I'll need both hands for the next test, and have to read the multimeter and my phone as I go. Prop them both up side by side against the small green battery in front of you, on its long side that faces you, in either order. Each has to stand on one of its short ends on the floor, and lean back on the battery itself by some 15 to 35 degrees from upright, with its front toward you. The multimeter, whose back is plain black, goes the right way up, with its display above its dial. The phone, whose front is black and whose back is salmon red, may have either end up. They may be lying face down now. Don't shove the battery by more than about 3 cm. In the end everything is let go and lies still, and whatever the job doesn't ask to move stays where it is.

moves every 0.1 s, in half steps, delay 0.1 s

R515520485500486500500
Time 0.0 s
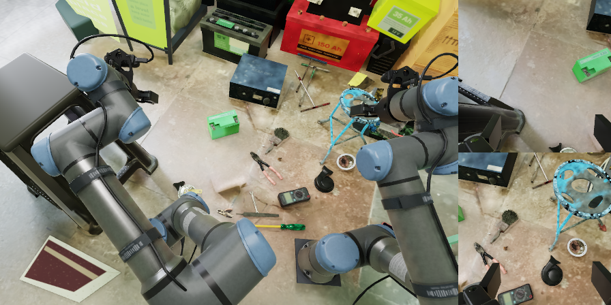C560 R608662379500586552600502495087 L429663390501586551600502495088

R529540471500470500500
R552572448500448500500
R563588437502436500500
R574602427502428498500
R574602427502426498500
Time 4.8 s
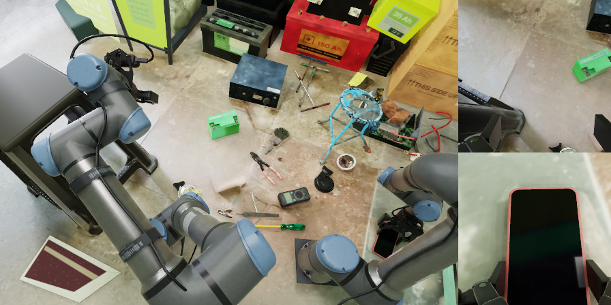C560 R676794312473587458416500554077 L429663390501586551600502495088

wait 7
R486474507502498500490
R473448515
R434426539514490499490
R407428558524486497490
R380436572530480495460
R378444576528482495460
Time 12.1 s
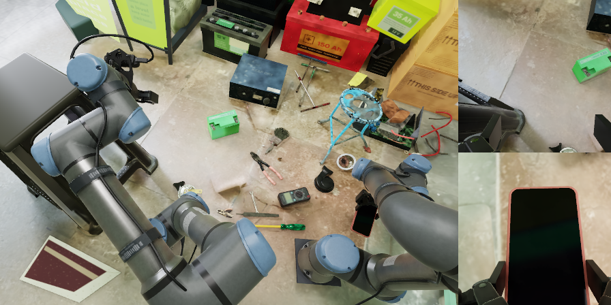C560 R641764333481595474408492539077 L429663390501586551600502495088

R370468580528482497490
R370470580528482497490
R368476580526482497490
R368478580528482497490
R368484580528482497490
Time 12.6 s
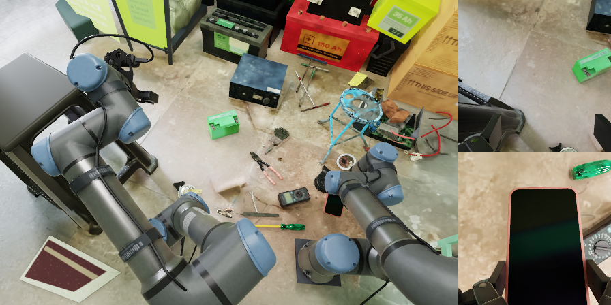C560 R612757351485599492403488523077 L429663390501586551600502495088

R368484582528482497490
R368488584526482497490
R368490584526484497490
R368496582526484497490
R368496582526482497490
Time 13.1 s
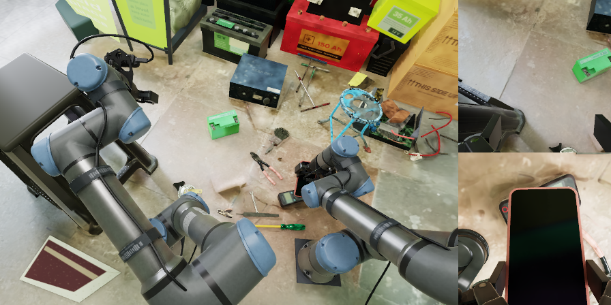C560 R582754369487598512401486507077 L429663390501586551600502495088

R368498584526482497490
R368500586526482497490
R368504586526484497490
R370504586526484497490
R370506588526484497490
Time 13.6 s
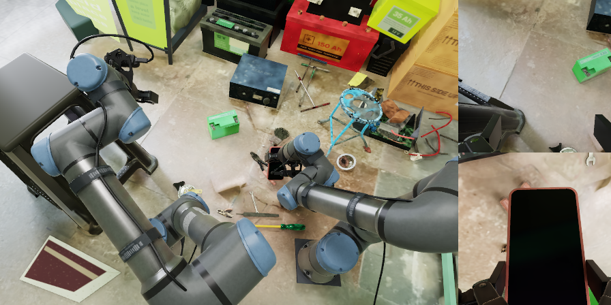C560 R552755388486595530401489490077 L429663390501586551600502495088

R370510588524484497490
R370514588524484497490
R372516588524484497490
R374520588524484499490
R374524590524484499490
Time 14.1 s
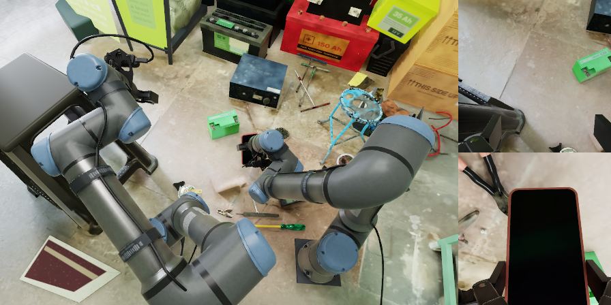C560 R520758410483587547403495475077 L429663390501586551600502495088

R375532592522486497490
R379536592522486497490
R394542587514490499490
R408546582508494500490
R437546567
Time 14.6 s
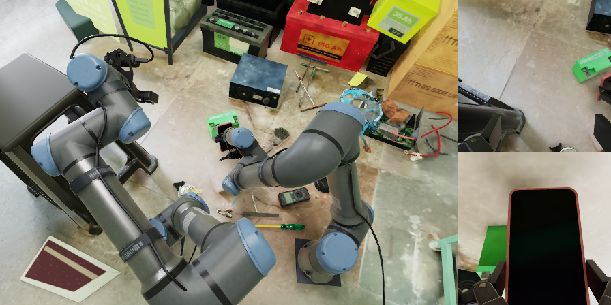C560 R496765428479580556406499466077 L429663390501586551600502495088

R457548554
R483530529
R491512514
hold
hold
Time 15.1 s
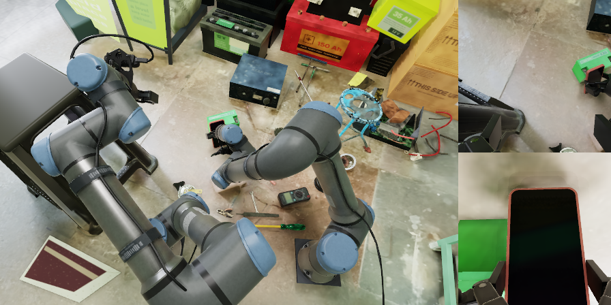C560 R489772436479580556406500465077 L429663390501586551600502495088

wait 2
R500500502
R500502502
R500504502
R500506502
R500506500
R500506500
R500508498
R502508498
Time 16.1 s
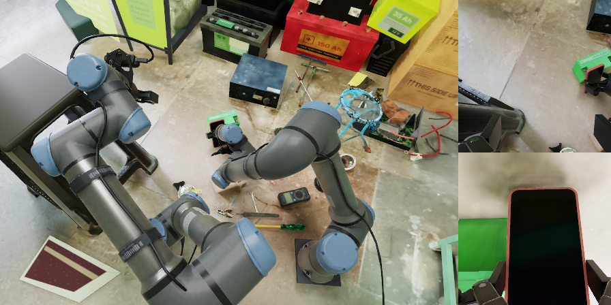C560 R488773437479580557406499466077 L429663390501586551600502495088

R500508498
R500508498
R500510498
R500508500
R500508500
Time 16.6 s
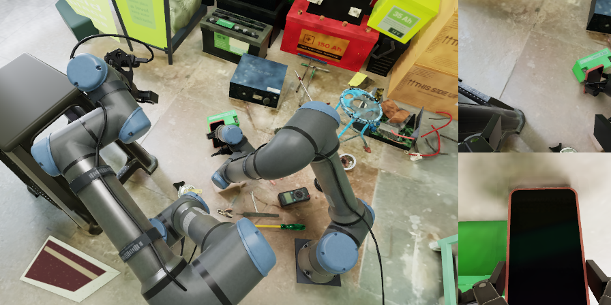C560 R489774437479580557406499466077 L429663390501586551600502495088

R500510498
R502510498
R500500500
R500500500500500500490
R500498500
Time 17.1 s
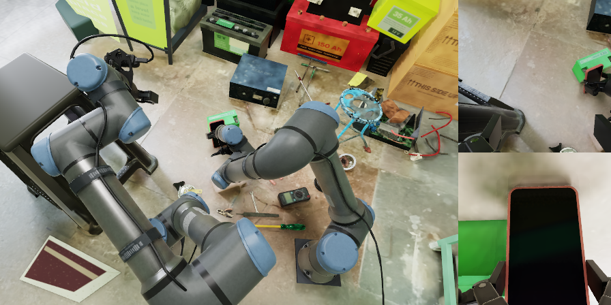C560 R488774437479579557406499466077 L429663390501586551600502495088

hold
hold
hold
R502502498500500500514
R502502498500500500510
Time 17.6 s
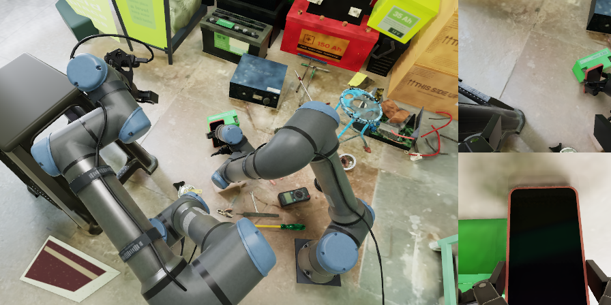C560 R488773437478579557406499466077 L429663390501586551600502495088

R500502498500500500510
R500500500500500500509
hold
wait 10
R505474484492500498500
R512446469484500493500
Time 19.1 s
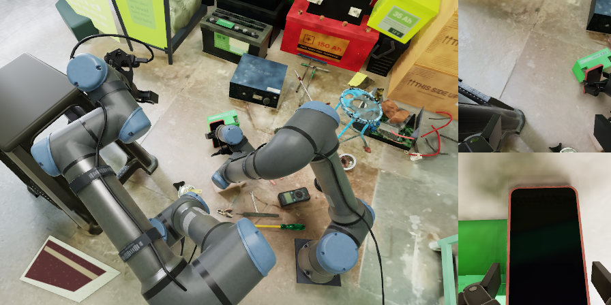C560 R489773437479579557406499466087 L429663390501586551600502495088

R514394461473500489500
R514366463465500486500
R515340471457498484500
R523342473455494482500
R558382451459478474500
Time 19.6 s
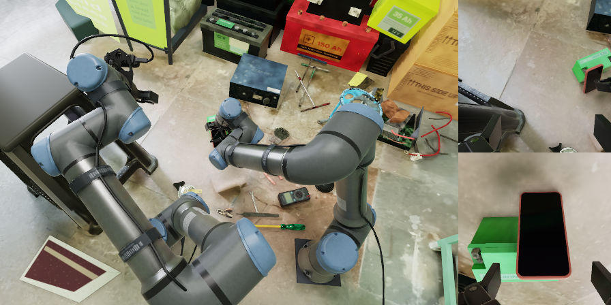C560 R492749429487593535406500465087 L429663390501586551600502495088

R592422424465464470500
R619478402475454469500
R621502400481452471500
R625528398487450473500
R623526400487450473500
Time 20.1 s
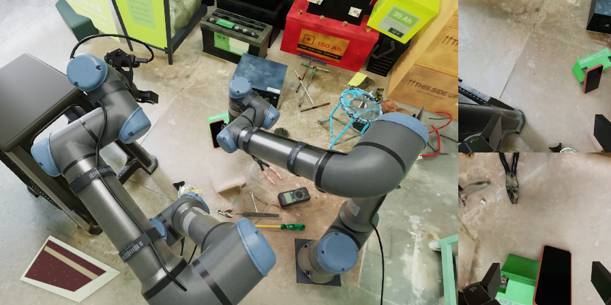C560 R513738411503599511422509438087 L429663390501586551600502495088

R623530400487450475500
R621528400487450475500
R623530402487450475500
R623528402487450473500
R623528402487450473500
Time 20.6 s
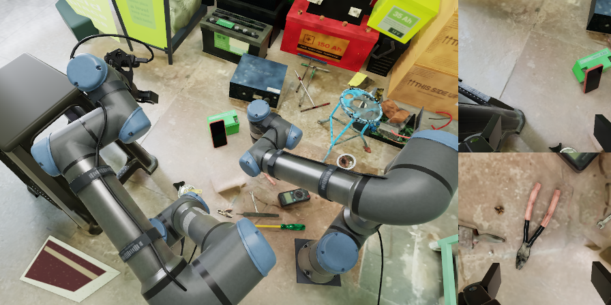C560 R544745386522597505458514410087 L429663390501586551600502495088

R621528402487450475500
R621534402487448475500
R621540404487448473500
R606570415487448473500
R594594426487450473500
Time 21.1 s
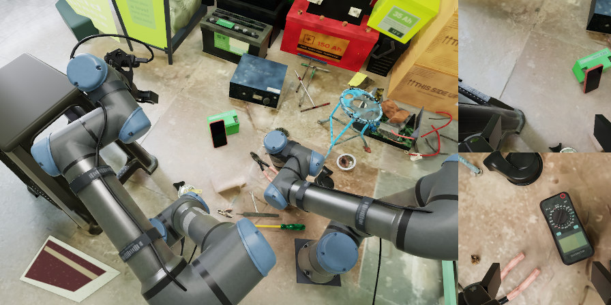C560 R569753366537593507495509401087 L429663390501586551600502495088

R558616455489458479500
R535620474493466482500
R510606492495476488500
R506586496496482490500
R500546500498492496500
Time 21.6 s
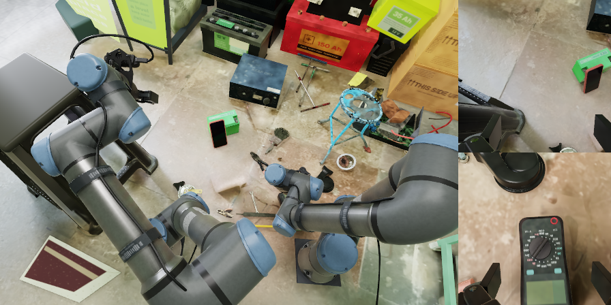C560 R579777357547587513524501403087 L429663390501586551600502495088

R502520500
hold
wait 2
R498512500
R496524500
R498538498
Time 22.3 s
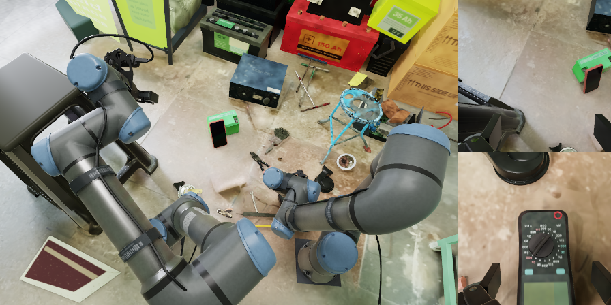C560 R579782357548587514526500404087 L429663390501586551600502495088

R498542498
R500542498
R500538498
R500528498
R500522498
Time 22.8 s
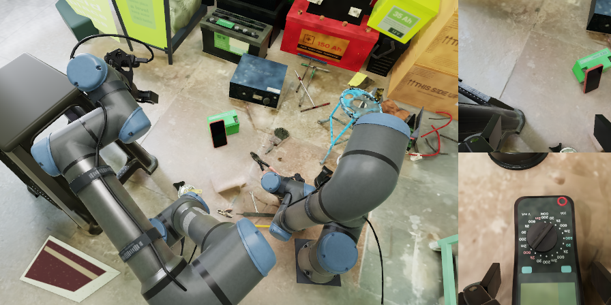C560 R579790357548587514526501404087 L429663390501586551600502495088

R500514500
R500512500
R500506500500500500460
R500502500500500500460
R500500500500500500460
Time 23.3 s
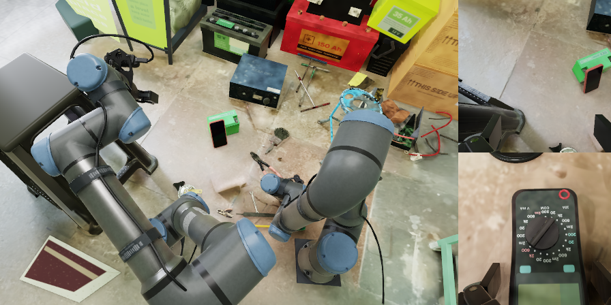C560 R579793357548587514526500404079 L429663390501586551600502495088

R500500500500500500460
R500500500500500500460
R500500500500500500460
R500500500500500500460
hold
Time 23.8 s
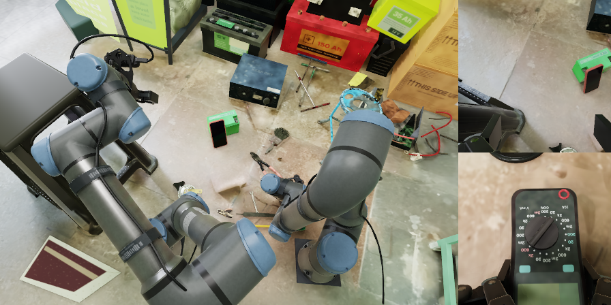C560 R579793357548587514526500404067 L429663390501586551600502495088

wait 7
R494474508502504504490
R485450515504508508490
R460426540511526525490
R443426559518540535490
R428430579522550543490
R426440581522550543490
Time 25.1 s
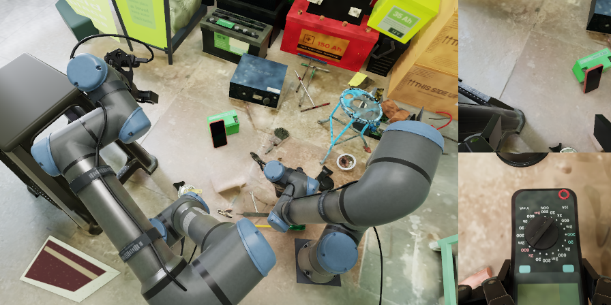C560 R571781365537592513509511401067 L429663390501586551600502495088

R422448586522550543490
R422454588524550543490
R418460592522550543490
R420464592522550543490
R415468598522550545490
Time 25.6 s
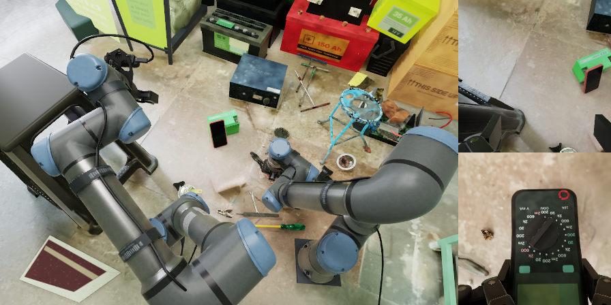C560 R554770384511597521465523409067 L429663390501586551600502495088

R415472600522550543490
R413480604522550543490
R413482606522550543490
R413490612522548543490
R410496616522548543490
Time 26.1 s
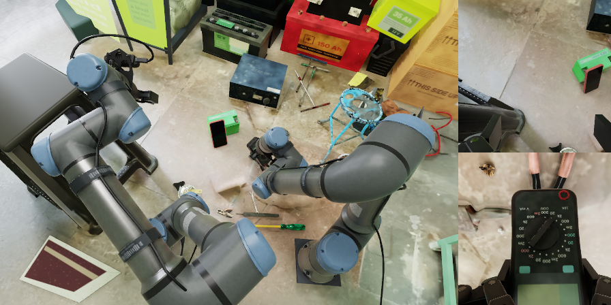C560 R534765408489592538426518435067 L429663390501586551600502495088

R412510618520546539490
R414518616520544537490
R427532607513530527490
R437544595509518516490
R459548572504506506490
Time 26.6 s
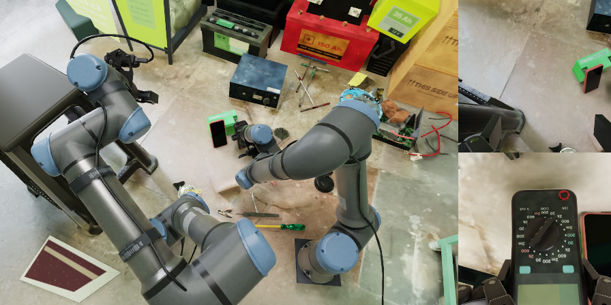C560 R516768433480581555407502463067 L429663390501586551600502495088

R469546555
R489528527
R493512514
hold
hold
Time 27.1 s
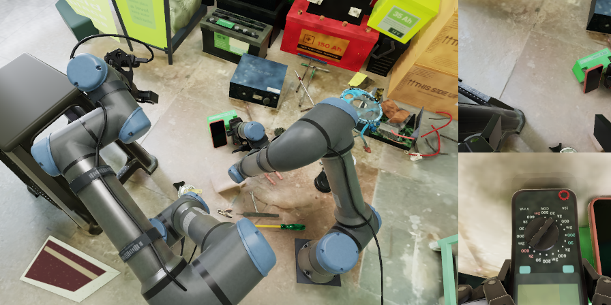C560 R511775442479580557406501465067 L429663390501586551600502495088

R500502502
R500504502
R500506502
R500504502
R500504500
R500504500
R500506500
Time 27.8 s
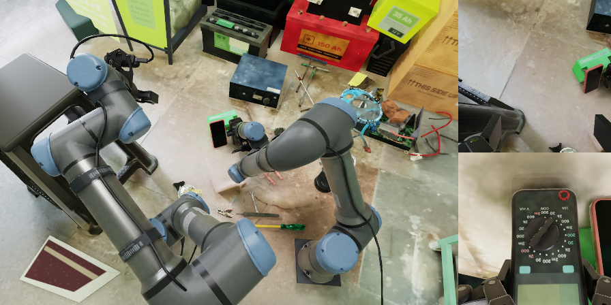C560 R511776442479580557406501465067 L429663390501586551600502495088

R500506500
R498504500
R498504500
R498506500
R500508500
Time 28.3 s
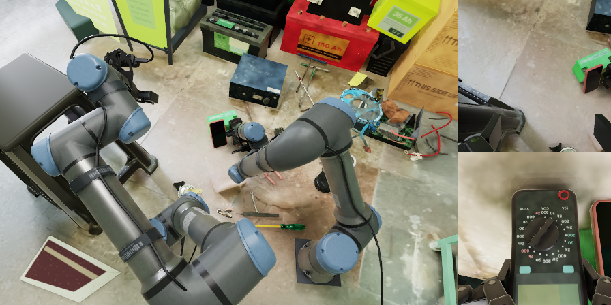C560 R511776442479580557406501465067 L429663390501586551600502495088

R500500500
R500500500
R500498500
hold
hold
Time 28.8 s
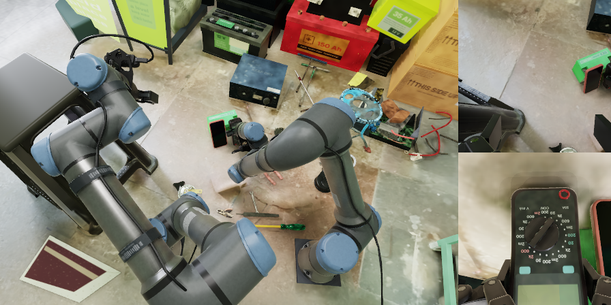C560 R511777443479580557406501465067 L429663390501586551600502495088

R500498500502500500514
R500498500502500500509
R500498500502500500509
R500502498500500500507
R500502498
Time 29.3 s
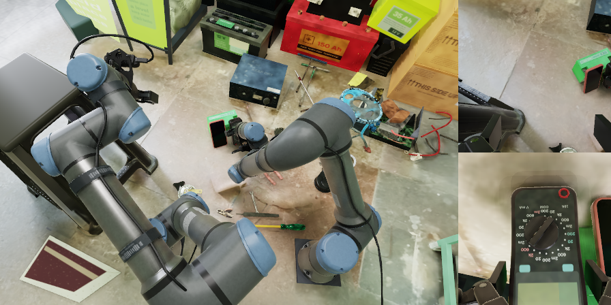C560 R511776443479579557406501465076 L429663390501586551600502495088

hold
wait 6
R505478486494500498500
R509458474488500495500
R512416465478500493500
R512392465472500491500
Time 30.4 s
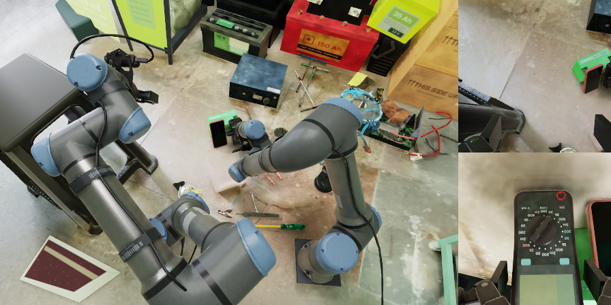C560 R512772440481583553406501465075 L429663390501586551600502495088

R509370474467500488500
R507368486465500488500
R502376496467500488500
R502384496470500491500
R502408498476500493500
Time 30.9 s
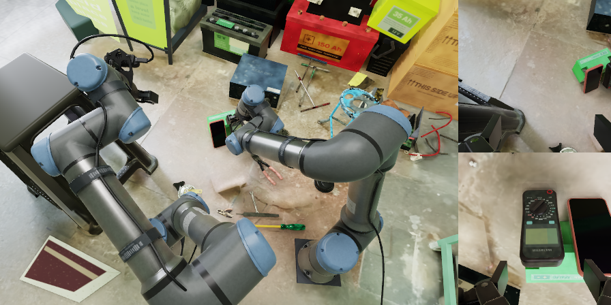C560 R513746435489595530406501465075 L429663390501586551600502495088

R502424498482500495500
R502458500490500496500
R500480500
R502496502
hold
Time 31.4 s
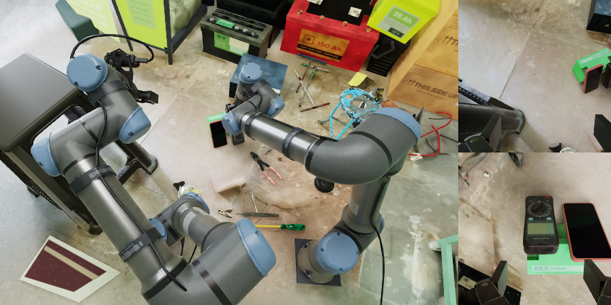C560 R514735434493598520406501465075 L429663390501586551600502495088

hold
hold
hold
hold
hold
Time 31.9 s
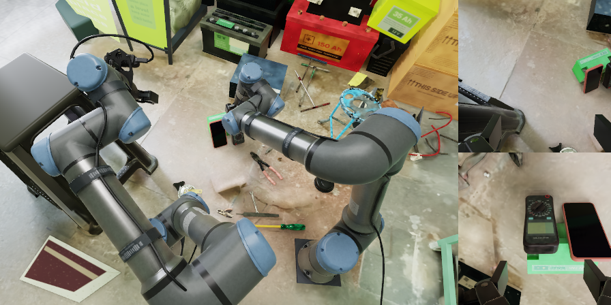C560 R514735435493598520406501465075 L429663390501586551600502495088

hold
hold
hold
hold
hold
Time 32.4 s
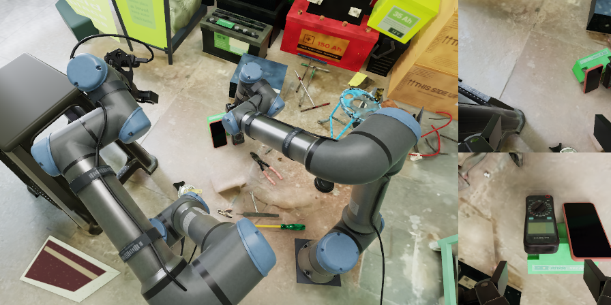C560 R514735435493598520406501465075 L429663390501586551600502495088

hold
hold
hold
hold
hold
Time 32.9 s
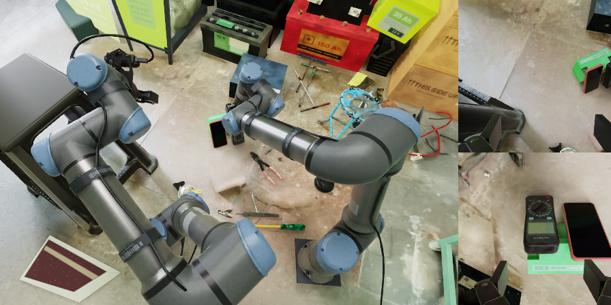C560 R514735435493598520406501465075 L429663390501586551600502495088

done
